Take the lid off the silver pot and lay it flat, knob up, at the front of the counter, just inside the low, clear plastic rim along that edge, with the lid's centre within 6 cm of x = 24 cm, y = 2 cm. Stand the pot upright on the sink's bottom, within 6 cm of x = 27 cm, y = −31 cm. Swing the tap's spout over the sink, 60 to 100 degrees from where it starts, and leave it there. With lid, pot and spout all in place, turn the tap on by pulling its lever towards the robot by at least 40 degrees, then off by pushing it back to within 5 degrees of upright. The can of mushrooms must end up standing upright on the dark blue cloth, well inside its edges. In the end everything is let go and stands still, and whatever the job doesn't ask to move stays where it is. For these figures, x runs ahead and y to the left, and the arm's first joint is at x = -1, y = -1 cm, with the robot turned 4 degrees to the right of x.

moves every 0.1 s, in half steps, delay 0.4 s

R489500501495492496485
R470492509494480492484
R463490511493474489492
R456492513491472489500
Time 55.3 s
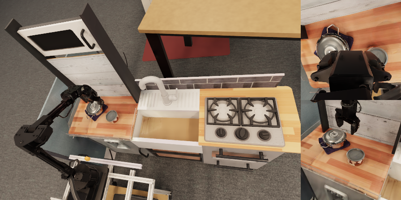C557 R381669357490598515407486534049

R452500514494476492500
R452508514497480495500
R457508509497484495500
R465502510499486496500
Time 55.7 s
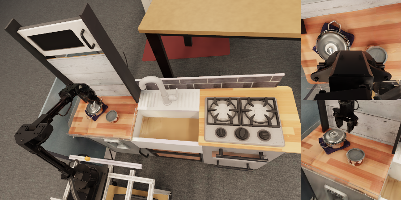C557 R379668357494600507404492527034

R470500509501488496500
R472500508501490498500
R474498509501490498500
R474498509501490496500
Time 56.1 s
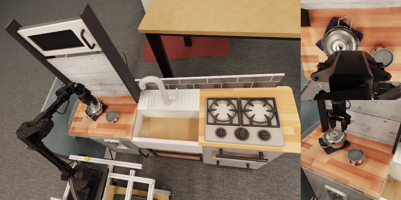C557 R372671358497600501402496517034

R474498509501492496500
R477498507501492498500
R483496507503492499500
R487494507504494499500
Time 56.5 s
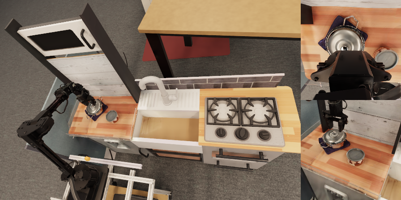C557 R369672359498600499401498513034

R487492507504496499500
R487492507504496499500
R487492507504494499500
R492492506
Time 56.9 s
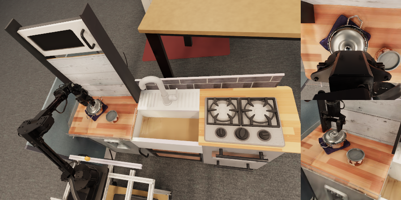C557 R368673359499600497401499511034

R497496503
R497496501
R497496501
hold
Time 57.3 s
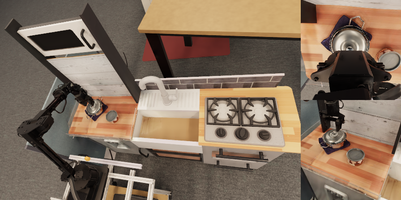C557 R367673359499600498401499510034

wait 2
R500520500
R501540498
R501544498
R502542494
R502524494498502499466
R502512494498502499466
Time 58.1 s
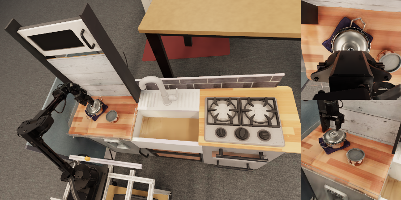C557 R366673361499600501400499509034

R501506498498500499481
R501506496498500499484
R499506497499500502484
R499506497499500502484
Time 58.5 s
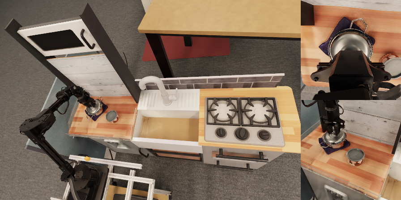C557 R366679360499600500400499509018

R501490498
R501474498
R502462492
R503458484
R502466492
R503482499
R501492498
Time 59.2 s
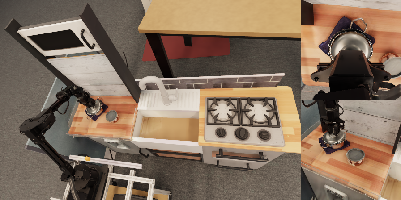C557 R366678360500600498400500509016

R501494498
R501494498
R501494498
R503494499
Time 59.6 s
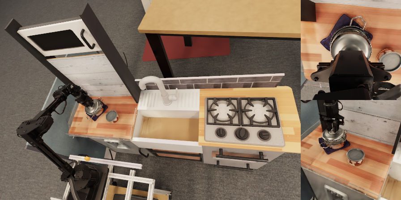C557 R366674359500600499400500509016

R501496498
hold
hold
hold
R510500476
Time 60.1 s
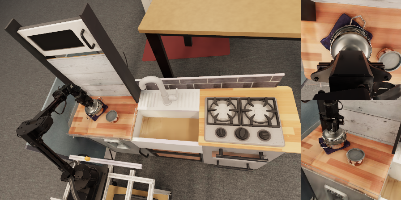C557 R366673358500600499400500509016

R518500451
R523498440
R524496438
R528498438
R528500438
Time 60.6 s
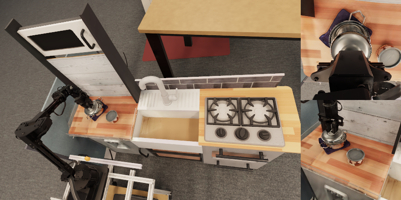C557 R367673354500600497400500509016

R525520447
R522536457
R514526475
R507530492
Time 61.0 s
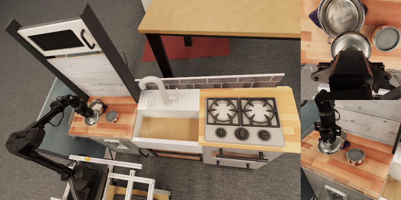C557 R370673342500600496400500508016

R504538501
R503542497
R506534495
R505528497
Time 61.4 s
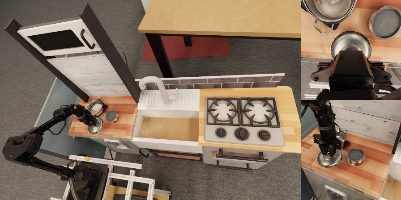C557 R373678333499600498400499509016

R504526499
R504524499
R504522499
R503522497
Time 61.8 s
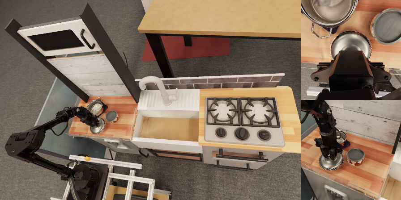C557 R373683334499600500400499509016

R503522497
R505520497
R504514499499500497514
R504508499499500497514
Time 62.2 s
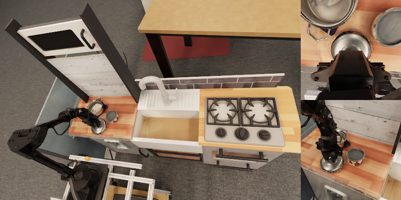C557 R373687334499600500400499509016

R504508499498500499511
R502506501
R503506499
R502506501
